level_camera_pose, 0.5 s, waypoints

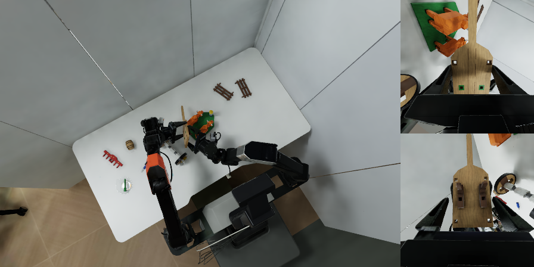R -60 1289 287, -74 25 62, -18 82 -54, 93. L -80 1307 318, 82 41 39, 16 -84 53, 80. Camera 1462, 0 98 22, 100 0 0
R485822322426525562482582446093 L480827330582541539516416553080

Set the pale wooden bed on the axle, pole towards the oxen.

R501821314426526562483582445093 L480827330582541539516416553040
